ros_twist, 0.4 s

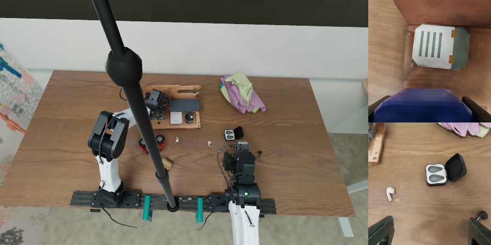R 194 -255 147, 83 -3 -56, -3 -100 2, 63. L 430 127 59, 49 7 -87, 12 -99 -1, 58. Camera -152 -36 1001, 49 0 -87, 3 -100 1

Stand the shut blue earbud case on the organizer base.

right_twist: {linear: {x: 0.000, y: 0.000, z: 0.000}, angular: {x: 0.00, y: 0.00, z: 0.00}}
right_gripper: {position: 0.063}
left_twist: {linear: {x: 0.000, y: 0.007, z: 0.001}, angular: {x: 0.00, y: -0.01, z: 0.02}}
left_gripper: {position: 0.054}
